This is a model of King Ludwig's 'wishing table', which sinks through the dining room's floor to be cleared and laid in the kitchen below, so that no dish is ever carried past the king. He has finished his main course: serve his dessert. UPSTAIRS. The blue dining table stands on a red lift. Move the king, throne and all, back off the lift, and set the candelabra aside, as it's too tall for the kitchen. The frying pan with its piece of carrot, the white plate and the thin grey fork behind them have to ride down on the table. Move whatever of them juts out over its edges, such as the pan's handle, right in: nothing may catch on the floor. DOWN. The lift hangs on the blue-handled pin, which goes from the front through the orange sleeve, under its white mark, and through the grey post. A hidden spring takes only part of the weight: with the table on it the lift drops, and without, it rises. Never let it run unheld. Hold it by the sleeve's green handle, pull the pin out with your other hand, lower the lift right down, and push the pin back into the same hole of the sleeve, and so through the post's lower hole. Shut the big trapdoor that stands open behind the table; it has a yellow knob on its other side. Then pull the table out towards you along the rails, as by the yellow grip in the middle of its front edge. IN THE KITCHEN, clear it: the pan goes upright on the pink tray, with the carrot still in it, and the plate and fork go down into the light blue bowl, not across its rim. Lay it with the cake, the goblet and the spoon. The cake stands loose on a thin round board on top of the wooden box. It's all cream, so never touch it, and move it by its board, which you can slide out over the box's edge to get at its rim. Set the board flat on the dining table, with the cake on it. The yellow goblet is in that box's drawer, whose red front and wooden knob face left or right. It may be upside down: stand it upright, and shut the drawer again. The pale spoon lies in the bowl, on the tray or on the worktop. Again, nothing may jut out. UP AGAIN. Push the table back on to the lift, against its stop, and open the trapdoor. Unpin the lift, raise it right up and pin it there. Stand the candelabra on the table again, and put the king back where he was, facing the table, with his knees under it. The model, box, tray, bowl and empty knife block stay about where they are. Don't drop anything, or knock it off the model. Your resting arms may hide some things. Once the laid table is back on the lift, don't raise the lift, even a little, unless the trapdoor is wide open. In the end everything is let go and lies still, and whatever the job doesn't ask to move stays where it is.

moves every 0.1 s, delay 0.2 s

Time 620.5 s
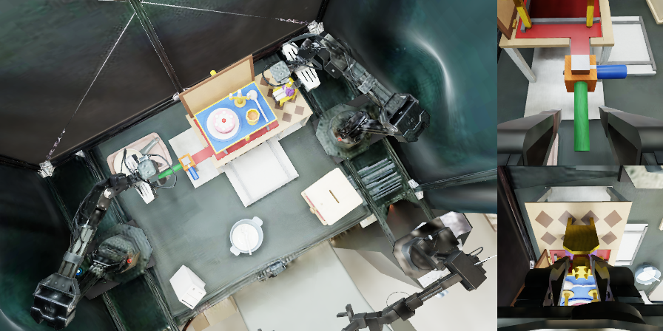C582 R533795360470594483549500413028 L435806292561572535451499587035

R500500500500500500486
R500501499499500500490
R500500500500500500490
R500500500500500500490
R500498500
R500496500
R500493500
R499491500
R499491501
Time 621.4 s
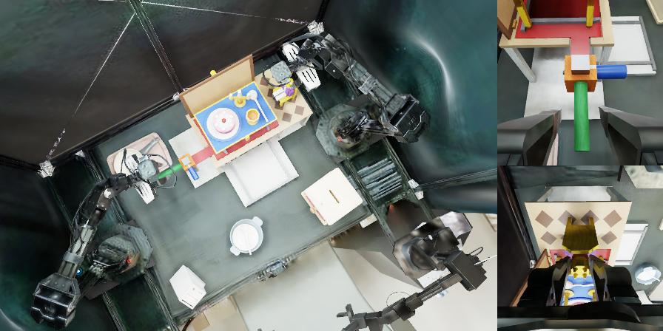C582 R533795360470594483549500413024 L435806292561572535451499587035

R498494502
R498496501
R498495502
R498496501
R497496502
R498496502
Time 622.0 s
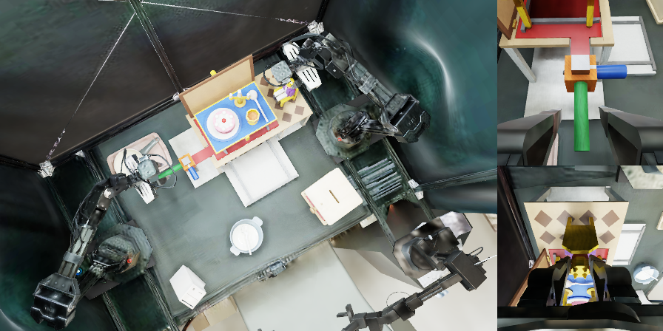C582 R533793360471594483549499413024 L435806292561572535451499587035

R499498501
hold
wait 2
R493500497
R487500493
R480499487
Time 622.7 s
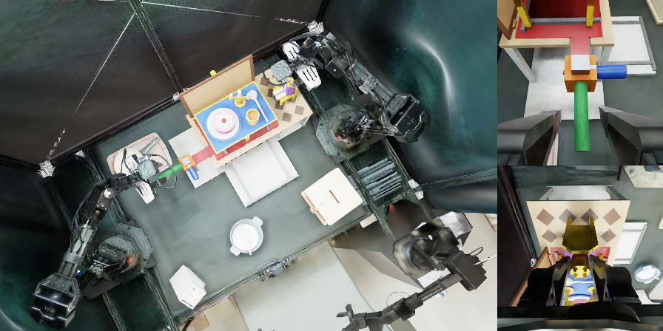C582 R533792360470594483549500413024 L435806292561572535451499587035

R477500485
R484499490
R486500491
R486499492
R486499491
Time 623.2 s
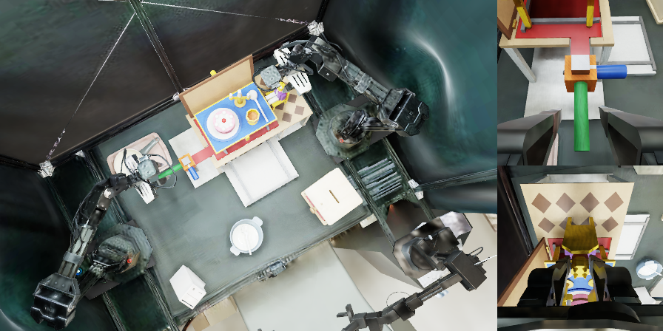C582 R525792356470594483548500413024 L435806292561572535451499587035

R488499492
R490500494
R492500495
R493500495
R493500495
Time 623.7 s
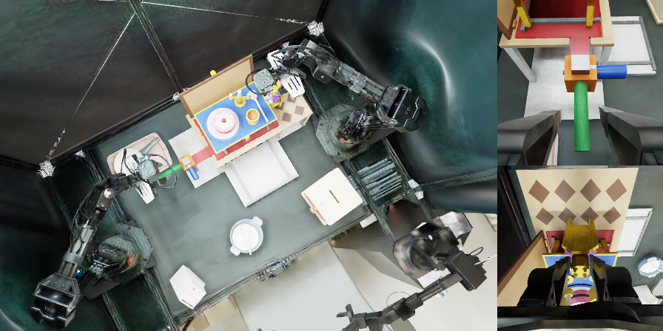C582 R521793353471594483548499412024 L435806292561572535451499587035

R494500496
R496502497
R498505498
R499504498
R501505498
